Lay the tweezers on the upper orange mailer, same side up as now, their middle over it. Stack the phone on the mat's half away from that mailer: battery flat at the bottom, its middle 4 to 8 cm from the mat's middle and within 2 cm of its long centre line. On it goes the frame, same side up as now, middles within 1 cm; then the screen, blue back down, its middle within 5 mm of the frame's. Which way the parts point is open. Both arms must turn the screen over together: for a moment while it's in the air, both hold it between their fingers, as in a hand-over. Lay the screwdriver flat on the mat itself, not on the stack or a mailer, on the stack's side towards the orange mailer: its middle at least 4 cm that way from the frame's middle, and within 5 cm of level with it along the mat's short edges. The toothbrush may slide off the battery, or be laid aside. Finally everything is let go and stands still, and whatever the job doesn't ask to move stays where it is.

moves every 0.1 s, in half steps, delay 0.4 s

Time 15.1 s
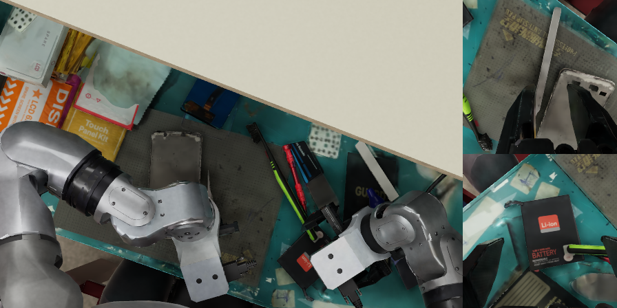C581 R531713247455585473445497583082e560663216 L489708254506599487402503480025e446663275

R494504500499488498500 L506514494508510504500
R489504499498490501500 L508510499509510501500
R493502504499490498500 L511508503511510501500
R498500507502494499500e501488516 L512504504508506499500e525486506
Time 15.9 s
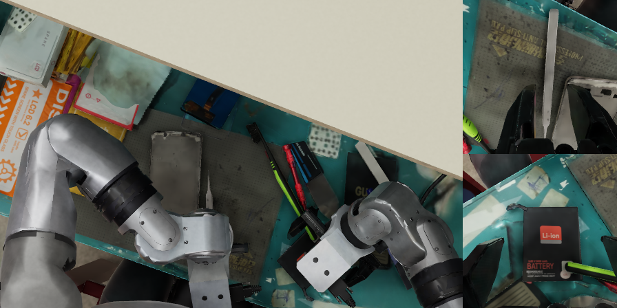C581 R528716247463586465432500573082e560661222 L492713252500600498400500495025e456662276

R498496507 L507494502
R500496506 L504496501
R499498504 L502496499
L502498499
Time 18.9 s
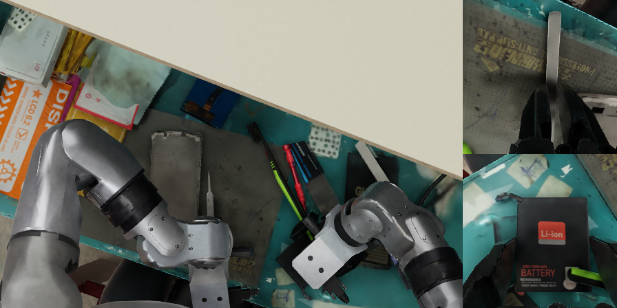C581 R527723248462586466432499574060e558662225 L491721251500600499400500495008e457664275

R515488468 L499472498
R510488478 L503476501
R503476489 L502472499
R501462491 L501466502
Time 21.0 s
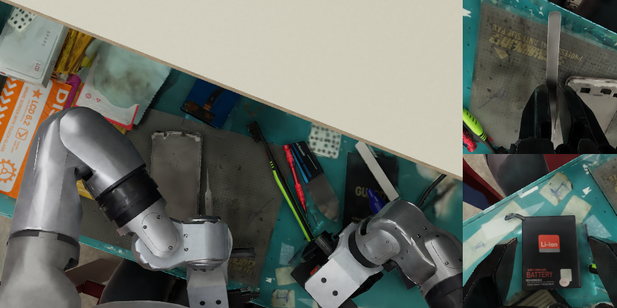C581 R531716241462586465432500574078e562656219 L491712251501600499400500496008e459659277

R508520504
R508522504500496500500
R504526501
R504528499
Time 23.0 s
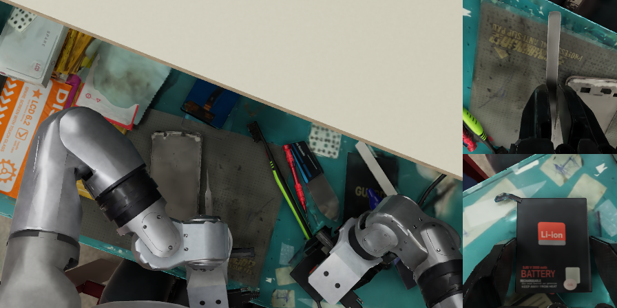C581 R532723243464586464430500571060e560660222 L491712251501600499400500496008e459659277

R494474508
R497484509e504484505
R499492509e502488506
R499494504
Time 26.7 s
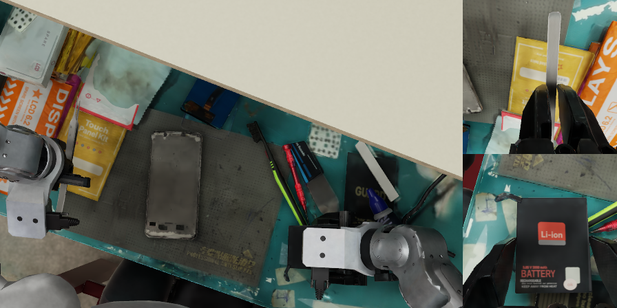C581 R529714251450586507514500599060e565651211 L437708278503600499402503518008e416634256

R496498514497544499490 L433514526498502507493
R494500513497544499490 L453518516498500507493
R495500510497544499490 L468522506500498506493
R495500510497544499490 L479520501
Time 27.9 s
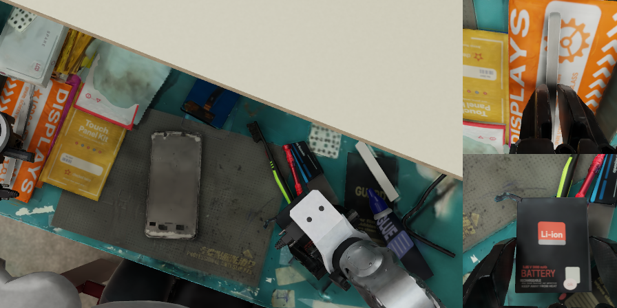C581 R526713257467587537575500566060e562659209 L422714286501600499403501523008e417636259

L491502497
L493502498
L496500499
L497496499
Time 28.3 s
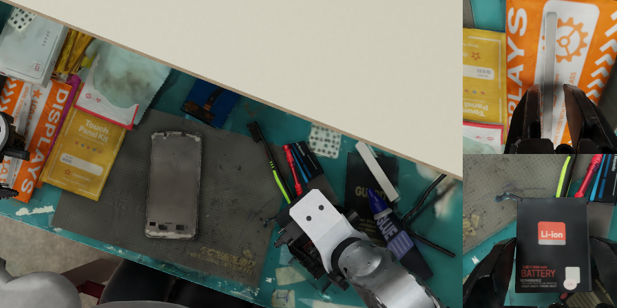C581 R526713257467587537575500566060e562660209 L421714286500600499403500522019e417636259

L500490500
L503478501500500500507
L509466501500500500507
L535468493491498499523
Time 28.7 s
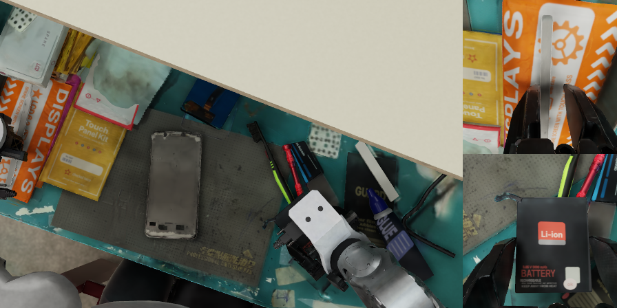C581 R526713256467587537575501566060e562660209 L421714285500600499402500522019e417636259

L564476483484496497520
L556488486486496496510
L563494486486496496520e508518516
L571500485482496497520e514524525
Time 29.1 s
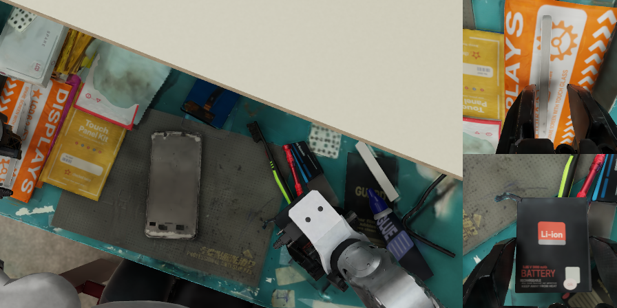C581 R526713256467587537575501566060e562660209 L421710285498600498402498521035e417635259

L592498486479494494510
L571492500489494493500
L566496491486492496516
L569500486481492500516
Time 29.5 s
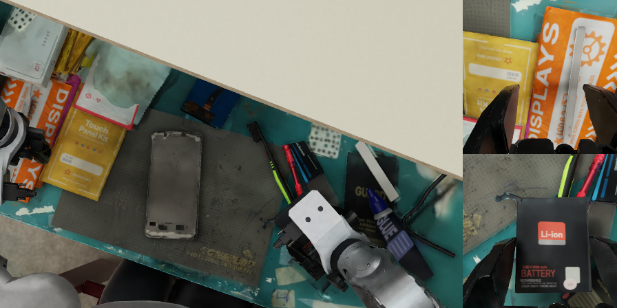C581 R526713256467587537575501566060e562660209 L431710280497599485402500519063e419637262

L587502482477492499509
L561500486483492499500
L561500488484490501500
L570502488482490502500
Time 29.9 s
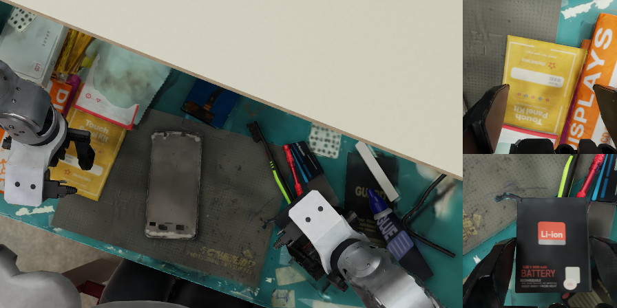C581 R526713256467587537575501566060e562660209 L444710279498597475402503518079e423641267

L585504484479490501500
L558500489485490501500
L554504493488490502500
L554506493488490502500
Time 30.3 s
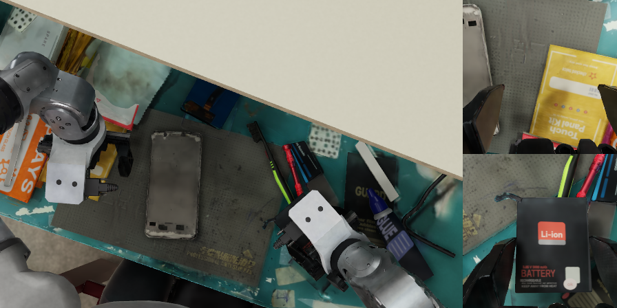C581 R526713256467587537575501566060e562660209 L456712276497593463401503515080e430644273

L561508493488492502500e539530510
L547508495490490501500e529528505
L544504498493492498500
L533498504497494497500
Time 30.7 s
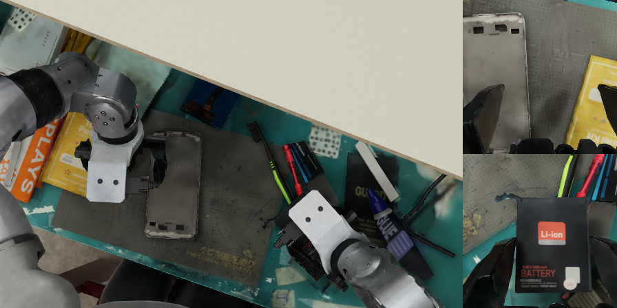C581 R526713256467587537575500566060e562660209 L466714273497589454401502511080e438648276

L528498501497496499500
L525500500497496499500
L525500500
L523500501497494499500
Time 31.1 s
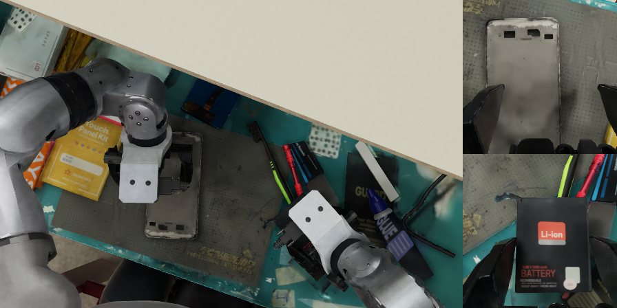C581 R526713256467587537575500566060e562660209 L472716271496586449400500507080e443653278

L523500499
L523500499496496499500
L519500500
L515498501
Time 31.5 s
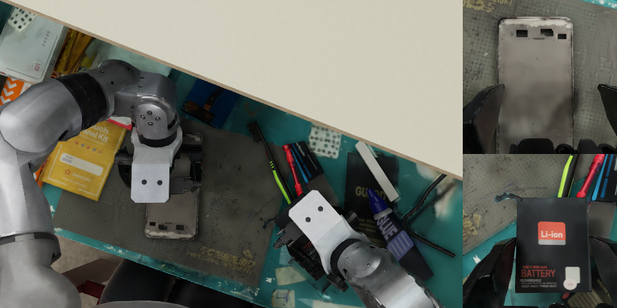C581 R526713256467587537575500566060e562660209 L475717271496585448400499506080e446654278

L509496501
L508494499
L508494499
L508494499
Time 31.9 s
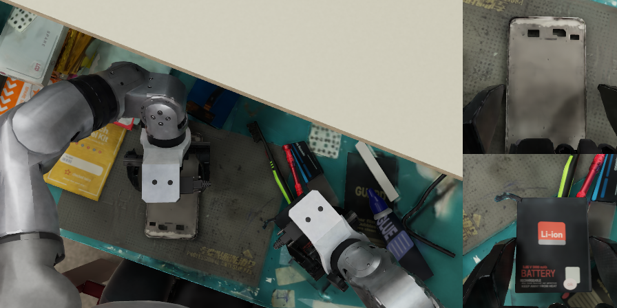C581 R526713256467587537575500566060e562660209 L477718270496584446400498505080e448656278

L507494502
L507494502
L505494503
L505496503
L503496501
hold
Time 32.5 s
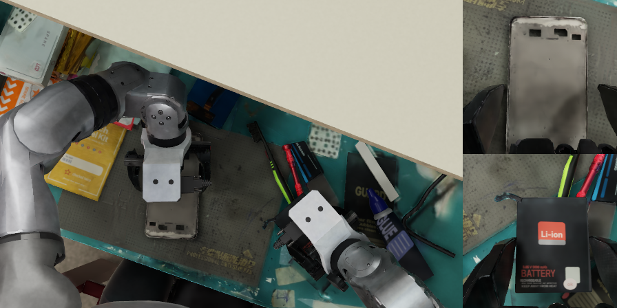C581 R526713256467587537575500566060e562660209 L477718270497584446400499504080e448656278

hold
hold
hold
L501502502
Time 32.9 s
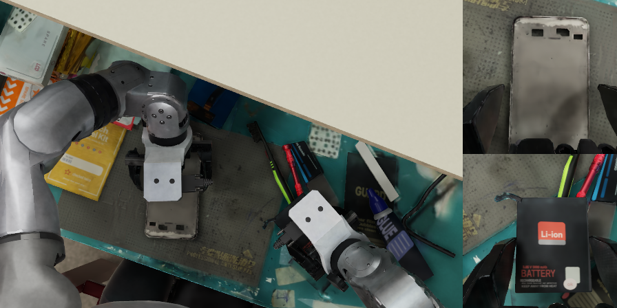C581 R526713256467587537575500566060e562660209 L477717270497584446400499504080e448656278

L503502501
L502508499
L499514498
L499512498
L498514501
L497514499
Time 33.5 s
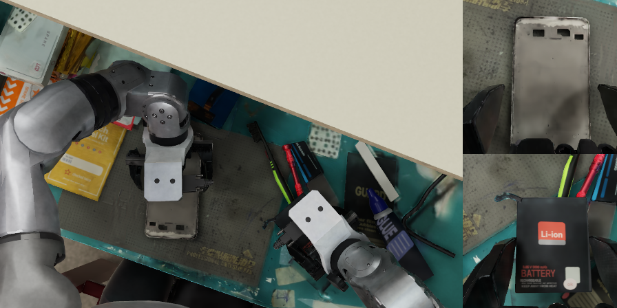C581 R526713256467587537575500566060e562660209 L478717271497584446400499504080e449656278

L497516499
L496514499
L496510499
L496508499
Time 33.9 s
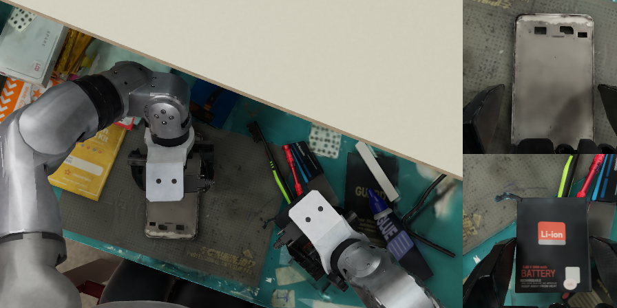C581 R526713256467587537575500566060e562660209 L478719271497584446400499504080e450657278

L497506497
L497506497
L497504497
L497504497
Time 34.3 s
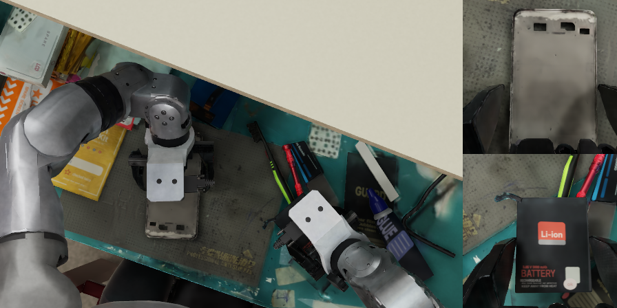C581 R526713256467587537575500566060e562660209 L478720271497584446400500504080e450658278

L497504499
hold
hold
hold
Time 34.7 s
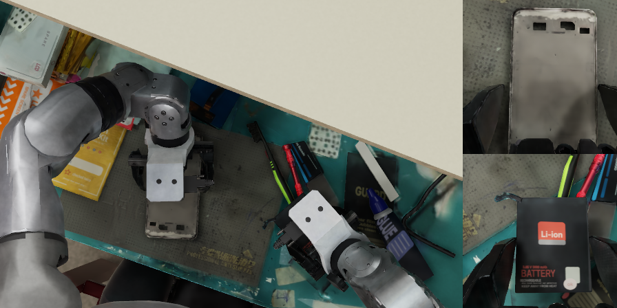C581 R526713256467587537575500566060e562660209 L478721271497584446400499504080e450658278

hold
L500500500500498500481
L500500500500498500480
L500500500500498500487
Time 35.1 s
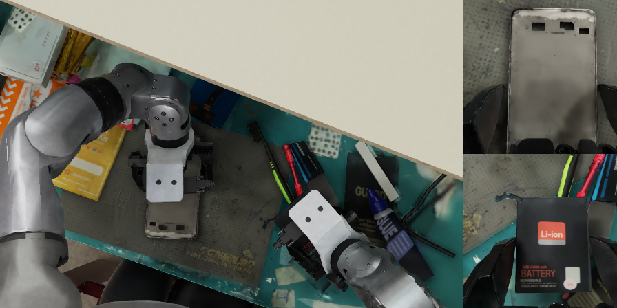C581 R526713256467587537575500566060e562660209 L478721271497584446400499504080e450658277

L498500501500498500487
L500500500500498500487
L500494500
L500488500
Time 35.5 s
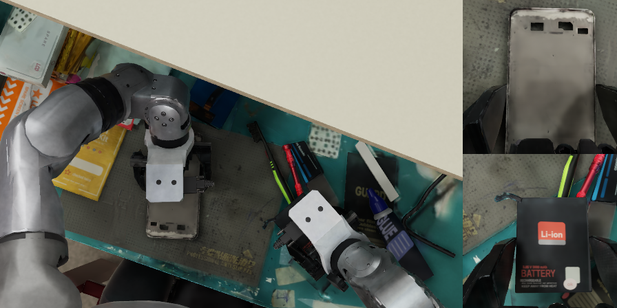C581 R526713256467587537575500566060e562660209 L478721271497584446400499504074e450658277

L496476501499492498490
L494466502497486497490
R485502505 L489464504497476497490
R472502509501502502490 L487466504495468497490
R449504517 L485472505497466497490
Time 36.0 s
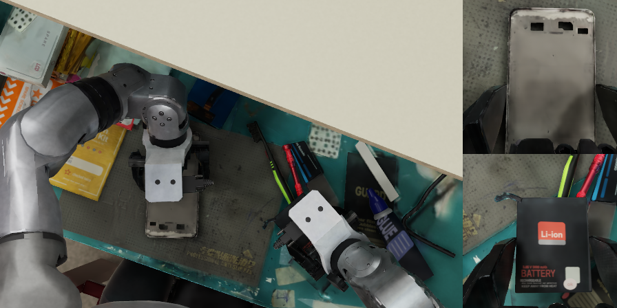C581 R526713256467587537575500566060e562660210 L477720271498584446400499501074e448657277

R432506518499498503490 L489476504497470497490
R432506518 L491482503499476498490
R438514516 L489486504499476498490
R434516516 L487488504499476498490
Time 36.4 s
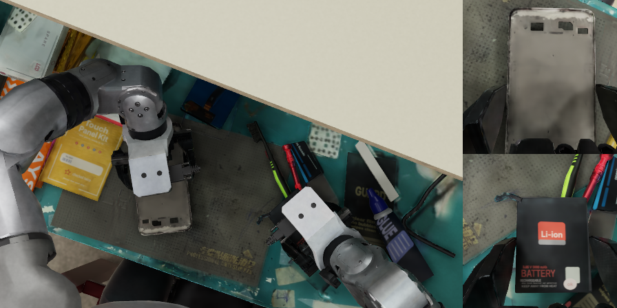C581 R521714259467586539576499565060e559664213 L473715272509584446402498482074e440652277

R430516517496498499490 L485488507499474498490
R432526516495498497490 L479492507499470498490
R432534518496500493490 L473492507500464500490
R459528509497500492490 L484494503499476498490
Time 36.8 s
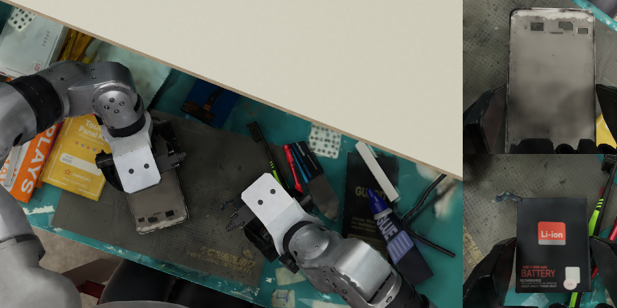C581 R508714264465585540575500566060e551673221 L469712274517584448406499466074e434649275

R484526503497500492490e493496517 L486496502499476498490
R494526500e508490512 L480496504499470498490
R489520497 L478496505497470499490
R487516494 L486496502497478499490e479500480
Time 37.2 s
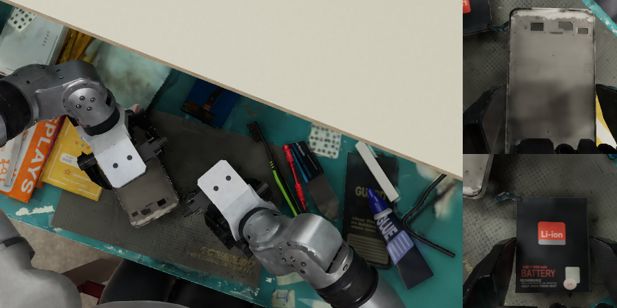C581 R496718267466586538575501566060e542678227 L464711276526585454414499449074e428646272

R491506499 L496498499499490498490e487504487
R493502498 L501494504
R493500498501498502522 L505494503
R491498499501498502522
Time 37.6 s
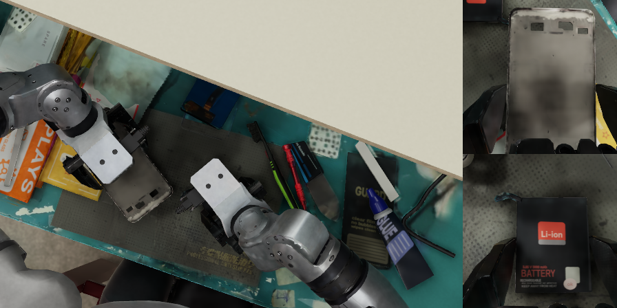C581 R496722267468587538576499565060e541678229 L461711276533585458424498435074e425645269

R491498499501496502515
R492500496
R492500496
R496498499
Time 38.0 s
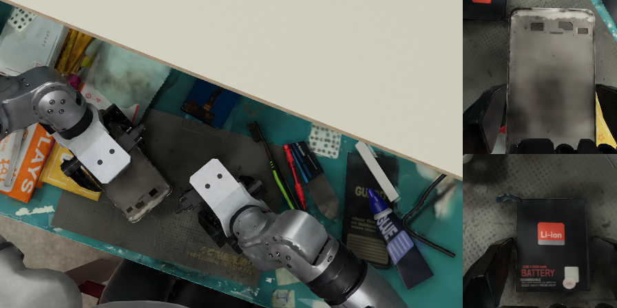C581 R496722267468587538576499565080e541678229 L460711276534585459425498434074e423645268

hold
R498494501
R498492501
R500482500
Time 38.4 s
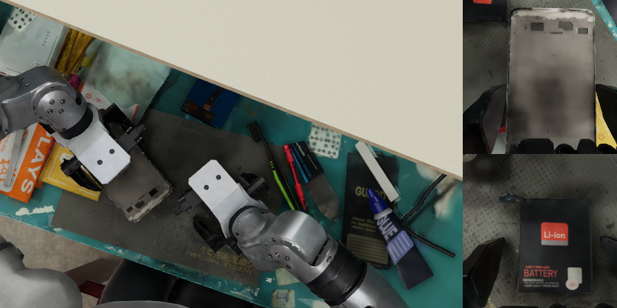C581 R496722267467587537575500566080e541677229 L461710277534585459425499434074e423645268

R500470500
R514460498501500504500
R528456495502498506500
R549456490505498509500e563460481 L505498496
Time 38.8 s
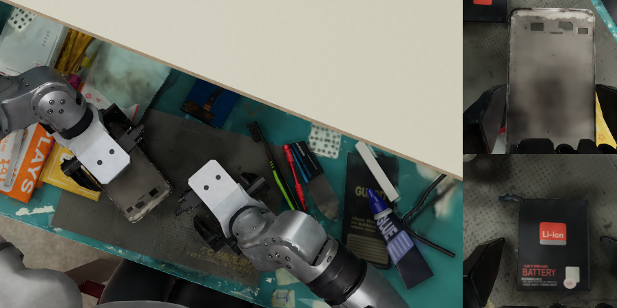C581 R496721267468587538575499567080e542677229 L461710276535585459425499434074e423645268

R561460486506498511500e575448467 L512498492497500499490
R551466487506498513500 L514498491
R542466488504496513500 L532496481
R559466493507502508500 L549492469
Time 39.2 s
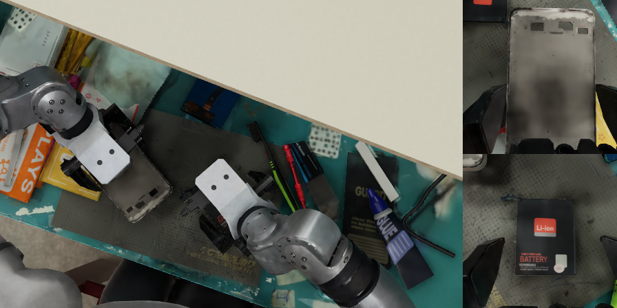C581 R501715266466586539574499567080e546674227 L461710276535584459424499434074e423645268

R561468494506502504500 L551492464497500499490
R552468498508502504500 L546498466
R546472500508502504500 L542502469
R542476501505502503500 L539502470
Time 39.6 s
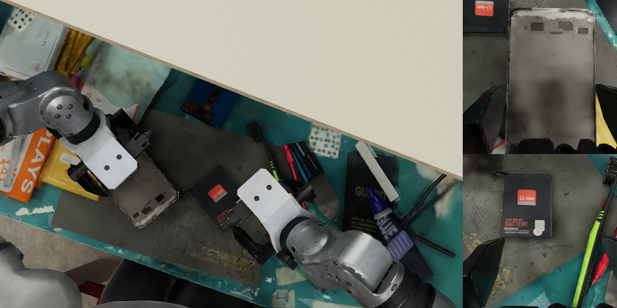C581 R513710263462584539574502567080e557665220 L466709273535584458424499435074e424645268

R537478503505502503500 L532502477
R530482503 L527502480
R524488503 L518500486
R519488506 L515500489500498500490
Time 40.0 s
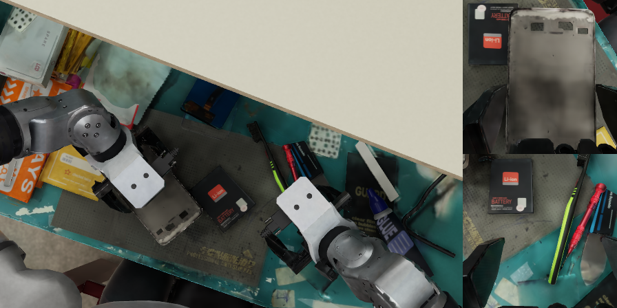C581 R521706261461582541574502567080e562658213 L473709268535584458424499435074e425645269

R520490504 L515502489
R524492503503504497500 L515502489
R524494503503504497500 L515502487
R524492503 L515502487
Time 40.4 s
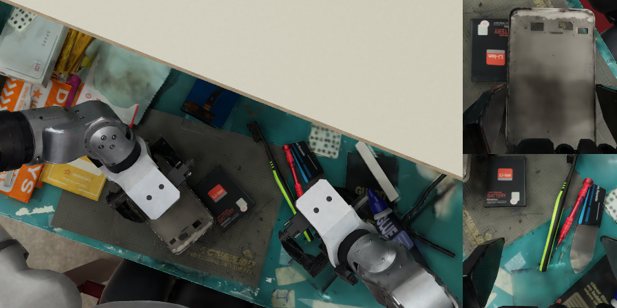C581 R525704260459581542574503567080e564654209 L476710265535584459425499434074e426645270

R522492503 L515502489500500500490
R519492506 L510502491
R515496508 L506500494
R515498506 L503500495
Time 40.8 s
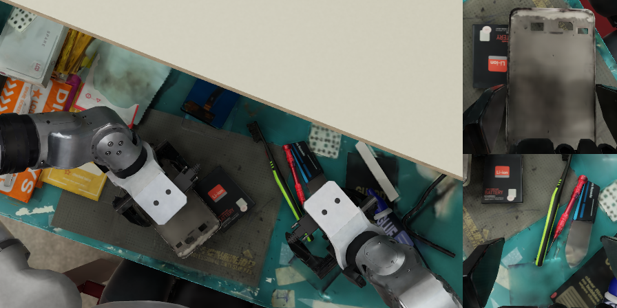C581 R527703260460581542574502567080e564652208 L478710264535584459425499434074e427646271

R515498506 L503500495
R515498506 L503500495
R513498506 L503500495
R509500503
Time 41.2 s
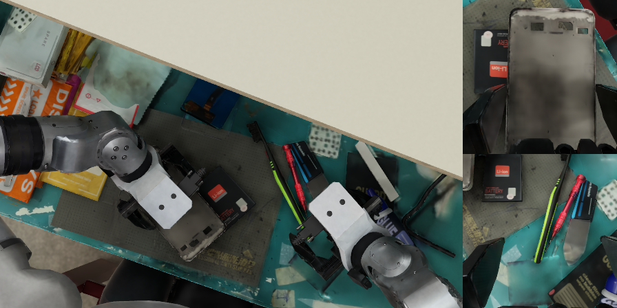C581 R528702260459581542574502567080e565651207 L479710263535585460425500434074e428646271

R505500503
hold
hold
hold
